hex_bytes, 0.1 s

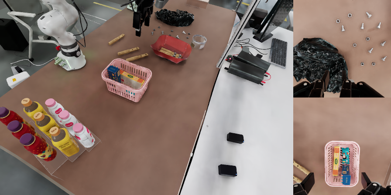R 6 391 662, -1 100 1, -39 0 -92, 91. L 372 502 1505, -5 100 7, -73 1 -68, 30. Camera 852, 5 80 59, 100 -6 0

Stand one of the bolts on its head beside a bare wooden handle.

8008008008008008000067FB90A8DD8267DF8A8AC5
